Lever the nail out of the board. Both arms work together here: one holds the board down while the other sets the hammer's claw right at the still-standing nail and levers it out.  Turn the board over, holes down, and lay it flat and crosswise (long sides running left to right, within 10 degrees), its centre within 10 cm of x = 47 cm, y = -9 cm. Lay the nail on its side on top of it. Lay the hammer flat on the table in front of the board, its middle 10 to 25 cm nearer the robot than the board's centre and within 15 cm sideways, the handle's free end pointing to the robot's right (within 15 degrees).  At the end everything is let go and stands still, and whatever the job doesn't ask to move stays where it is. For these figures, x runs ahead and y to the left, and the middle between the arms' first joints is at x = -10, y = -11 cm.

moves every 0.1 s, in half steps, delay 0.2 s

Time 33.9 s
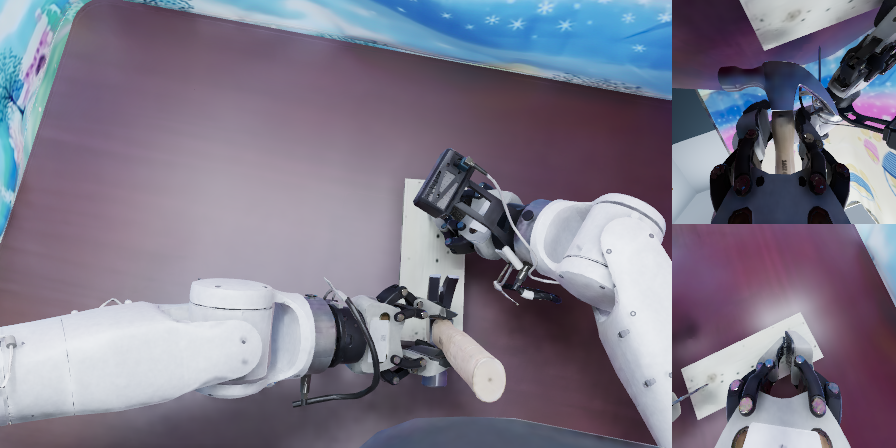C574 R526739328434565539550500586000e593691231 L530726288591541510502473596032e404666260

R512530484493500495500
R512530484493500495500
R510530485493500495500
R510530485493500495500
R512530484493500495500
R512530484493500495500
R510530485495500495500 L488502498501500510490
R510530485495502495500 L477506495502502520490
R512530484493502495500 L469506494501502528490
R512530482493500495500 L463508495502502534490
R510530485493500495500 L457512495502504534490
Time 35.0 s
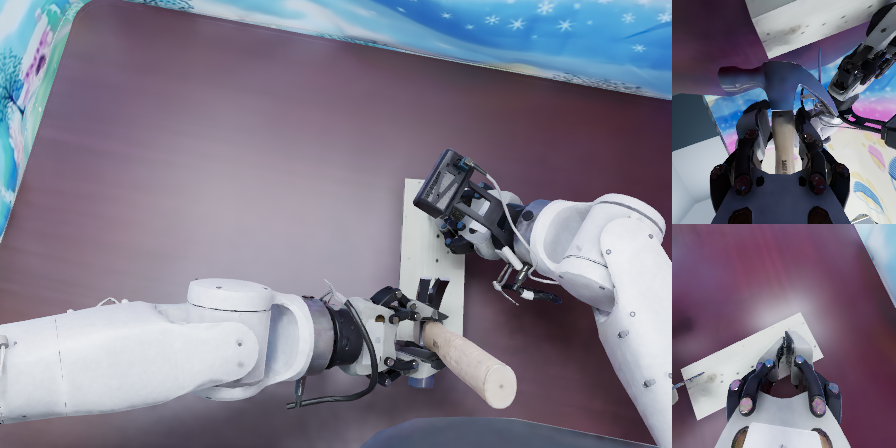C574 R526739328435565539551499586000e593691231 L527727287586550511504472596032e403665261

R510530485493500493500 L453514498502504534490
R509516489493500493514e512492502 L446520503502502536490
R505502493493502495506e513490506 L444524505502502536490
R507496489493510493508 L438526506500502536490
R507492489493520493505 L435528508498502534490e500498504
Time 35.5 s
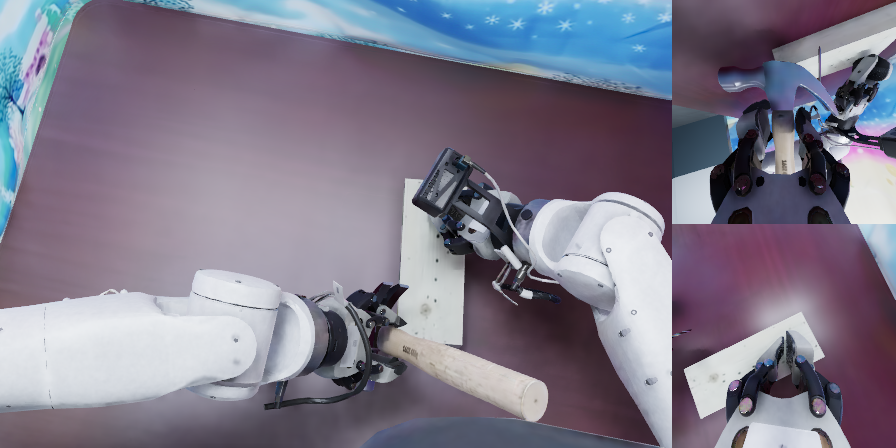C574 R526739328435566538551501586005e593691231 L513732287565575510515474596032e402660264

R497492488496512499505 L461516507500502520490e500502498
R498496482496516499513 L459516511500500520490
R507502479491530495512 L441524513500500528490
R501502476492522497507 L451520514501500522490
R498500484494520497518 L449518514501500522490
